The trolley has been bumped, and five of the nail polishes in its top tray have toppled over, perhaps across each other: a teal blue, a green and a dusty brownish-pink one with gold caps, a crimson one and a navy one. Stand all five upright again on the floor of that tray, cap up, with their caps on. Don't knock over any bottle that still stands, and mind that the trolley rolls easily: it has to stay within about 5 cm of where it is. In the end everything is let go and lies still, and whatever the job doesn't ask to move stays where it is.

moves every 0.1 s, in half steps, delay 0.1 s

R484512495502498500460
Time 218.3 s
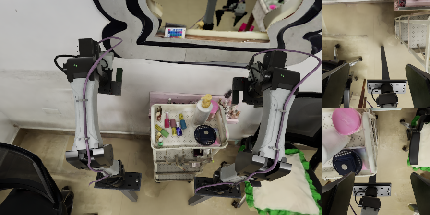C558 R586655353505589545600499492087 L449651363504586551600501491087

R470524492506496500460
R451538481510494501466
R439534474520494501489
R443524479524496499494
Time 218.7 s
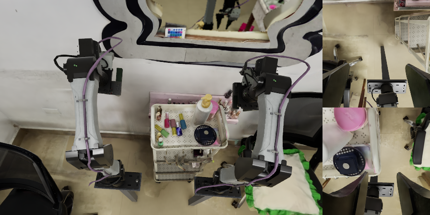C558 R580663350501590544600500497039 L449651363504586551600501491087

R445522481526500502500
R443524483524500501500
R437532478522502503500
R457516487520504503500
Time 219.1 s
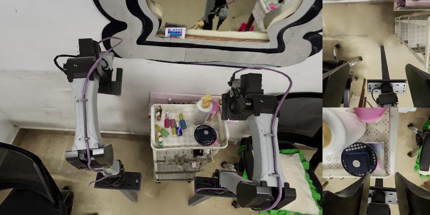C558 R569669344498586551600501503038 L449651363504586551600501491087

R457512489520506505500
R449512489520506507500
R431522478518502507500
R453512483514504507500
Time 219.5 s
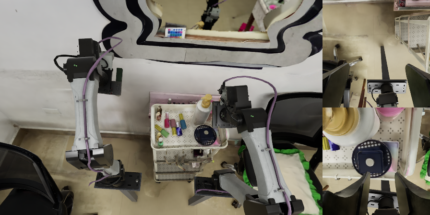C558 R559674340494583556600502507038 L449651363504586551600501491087

R455510489514508507500
R450514493514510507500
R429524484514504507500
R452514491512508507500
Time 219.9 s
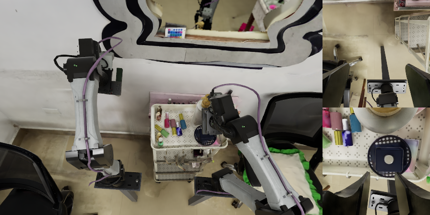C558 R549678336490581558599504512038 L449651363504586551600501491087

R458514499514512507500
R454520503514512505500
R434532496514506505500
R454522501512508505500
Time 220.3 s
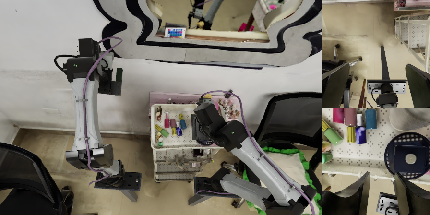C558 R539682333488579560599504514038 L449651363504586551600501491087

R459530514512510503500
R461540518512510501500
R453552515512506499500
R463538514510504501500
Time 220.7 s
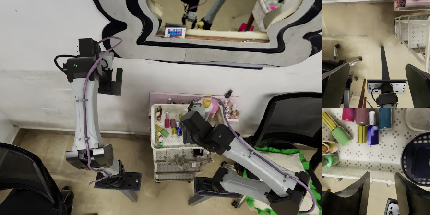C558 R533690333489579561599502515038 L449651363504586551600501491087

R475528521514506503500
R483524523514506503500
R485530519512504499500
R487528515510502499500
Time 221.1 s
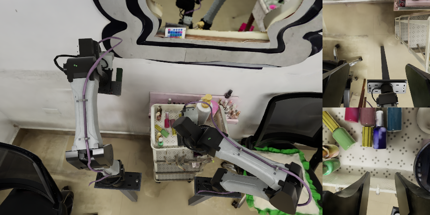C558 R530696334490577563599501514038 L449651363504586551600501491087

R487520515510502499500
R491510512508502500500
R495510512508502498500
R499512512508502498500
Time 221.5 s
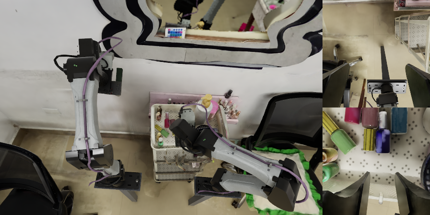C558 R528699336490576565599501515038 L449651363504586551600501491087

R501516512506502496500
R501516512506502496500
R501514512506500496500
R503508510506500496500
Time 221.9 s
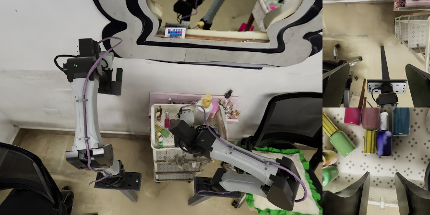C558 R527702336490575565599501514038 L449651363504586551600501491087

R505504510506500496500
R506500508506500496500
R506502506504500494500
R508502504504502494500
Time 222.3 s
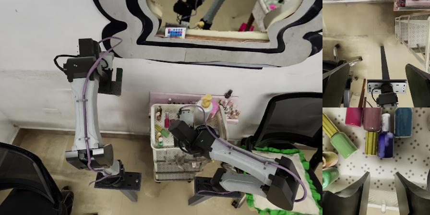C558 R527702337489574566599501515038 L449651363504586551600501491087

R508502504504502494500
R508500504
R506500504
hold
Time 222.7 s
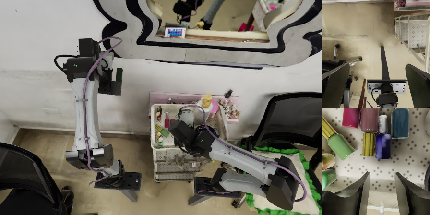C558 R528702337491574567599499514038 L449651363504586551600501491087

hold
hold
hold
R497512510500500502500
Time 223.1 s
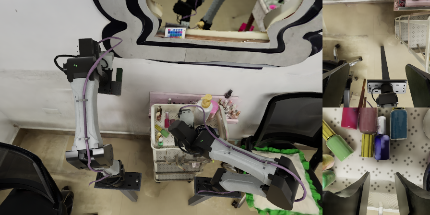C558 R528702338492573568599498514038 L449651363504586551600501491087

R497522520502498504500
R494528526
R490522529
R482512527500496508500
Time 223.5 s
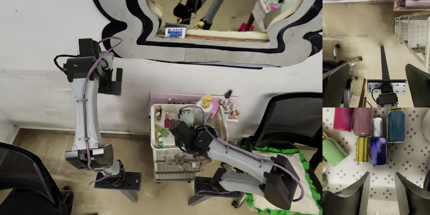C558 R529707341494573568599496513038 L449651363504586551600501491087

R481504517500496508500
R483504513500496508500
R485508511498496508500
R487512513496496506500
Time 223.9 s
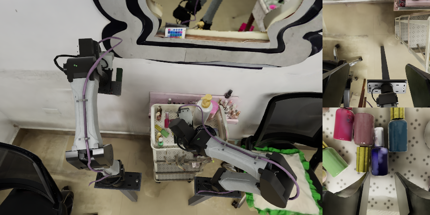C558 R528708343493572569599497513038 L449651363504586551600501491087

R489510511496496506500
R487508509498496506500
R485506509498496508500
R488506507498496508500
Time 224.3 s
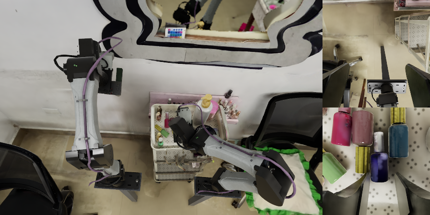C558 R528709345493572569599497514038 L449651363504586551600501491087

R490504505496498508500
R490502501496496506500
R490500499496496506500
R490500499498496506500
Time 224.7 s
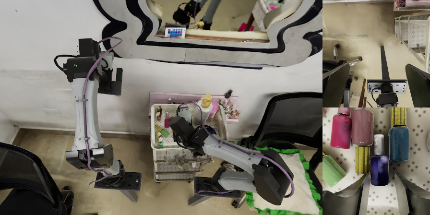C558 R528710346493572569599497514038 L449651363504586551600501491087

R490498499498498506500
R490498499498498506500
R494498500
R496498500
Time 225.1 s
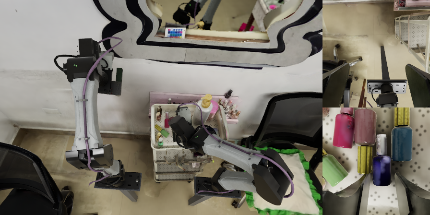C558 R527710346491573568599499515038 L449651363504586551600501491087

R496498500
R498496500
R498498500
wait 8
R498498502500500500475
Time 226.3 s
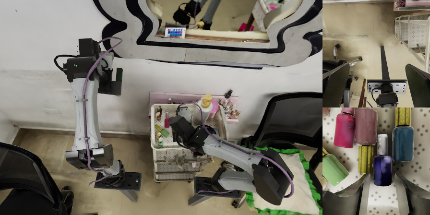C558 R527710346490573568599499515038 L449651363504586551600501491087

R500498502500500500475
R500498502500500500484
R498498502500500500488
R498498502500500500488
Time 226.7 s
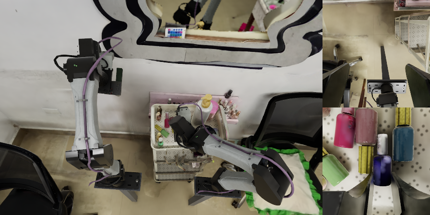C558 R527710346490573568599499515026 L449651363504586551600501491087

R498498502500500500488
R498486502 L516508499496502496460
R498474502502500502490 L532516498492502492460
R500460502506500504490 L556528495485506483461
R502452498510500505490 L577538493481506477484
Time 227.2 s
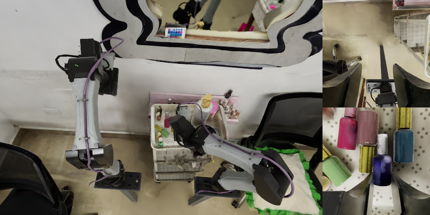C558 R526708347489572569599501515026 L452652363506587549599499490042

R504454496512500505490 L571536492481504477491
R504460498516500505490 L577538491481504475500
R504468500520500505490 L583536491481504475500
R504472500524502505490 L591538491482504473500
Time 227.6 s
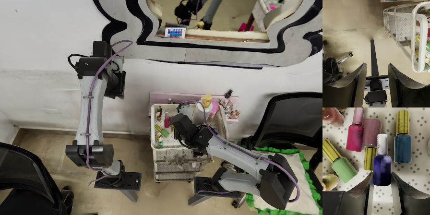C558 R525702347485568572599505516026 L462658361515590540599489487033

R506480504528502508490 L594538498482504473500
R506486506531502510490 L596536500484502471500
R503486510533504510490 L594536502486502473500
R499480512533504510490 L596534502486502473500
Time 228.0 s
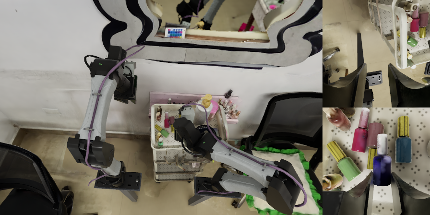C558 R525701346481559579598508517026 L475665360525592531597478486033

R497476514531504510490 L598534504486502473500
R499476514529504510490 L596534504486500473500
R501476512526504508490 L598536502484500473500
R501476510524504507490 L598534502484500473500
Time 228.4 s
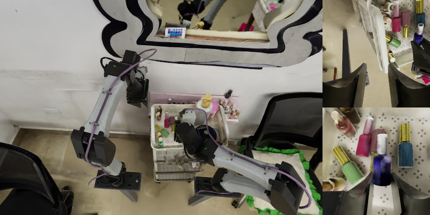C558 R524699347479549584598511518026 L488671360534591524594469486033

R504476508520504505490 L598532502484502473500
R506482506516504503490 L596534498484504473500
R508488504512504501490 L592534496484504473500
R508494502510502501490 L587532493484504473500
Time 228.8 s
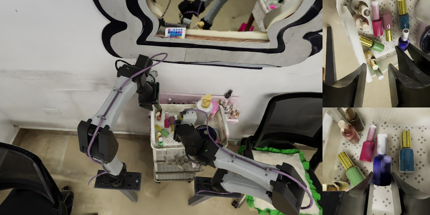C558 R523696348478544587598512518026 L501677360543589517590459487033

R508496502508502500490 L566520496487502477500
R508496500508502498490 L558516493489504479500
R508496500508502498490 L551514493489504481500
R508496500506502500490 L549516489489506483500
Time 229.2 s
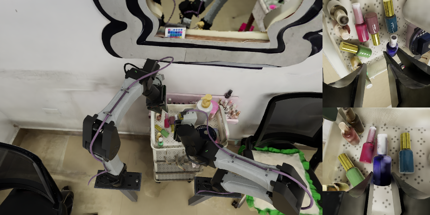C558 R523696348478542588598512519026 L509681359549586512587452488033

R506498502 L545518489487506485500
L539514488489504487500
L531508490491504489500
L527508490491504489500
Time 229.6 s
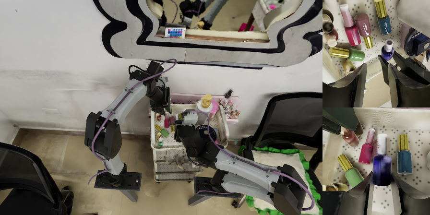C558 R524696348478540589598512518026 L513683359553585509585448489033

L527510490491504489500
L529514488491504489500
L529514486490506491500
L527510488490506491500
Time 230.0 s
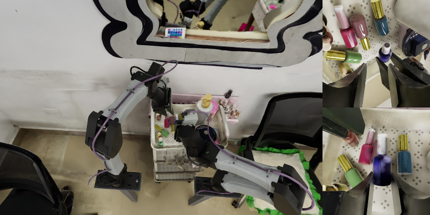C558 R524696348478540589598512518026 L515685358554584507584447489033

L521506489492504492500
L517504491492502494500
L515502491492502494500
L513500491494504494500
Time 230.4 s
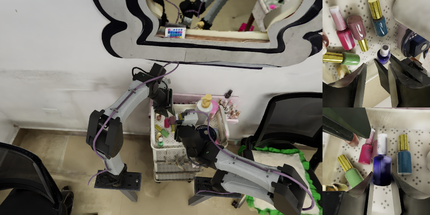C558 R524696348478540589598512518026 L516685358555583507583446489033

L513500489494504494500
L511500491494504496500
L508502492
L504502496
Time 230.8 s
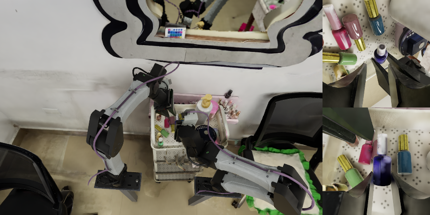C558 R524696348478540589598512518026 L517685357557582504582444489033

hold
hold
hold
L510508503502500500500
